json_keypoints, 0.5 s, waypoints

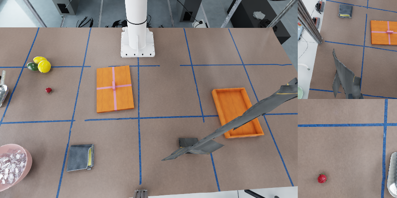R 438 -711 219, -5 12 -99, -2 -99 -12, 88. L 759 254 663, -7 -22 -97, -99 -10 9, 12. Camera 848 4 825, -42 6 -91, 5 100 4
{"right": {"points": [443.7, -725.8, 337.5, 438.9, -657.9, 224.9, 436.7, -764.7, 212.1]}, "left": {"points": [766.5, 279.7, 779.9, 742.9, 252.1, 664.4, 774.3, 255.3, 661.6]}}

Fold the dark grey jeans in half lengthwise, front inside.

{"right": {"points": [443.7, -725.7, 337.5, 438.9, -657.9, 225.0, 436.8, -764.7, 212.1]}, "left": {"points": [768.2, 280.9, 782.5, 750.6, 253.6, 666.6, 770.5, 255.7, 664.8]}}
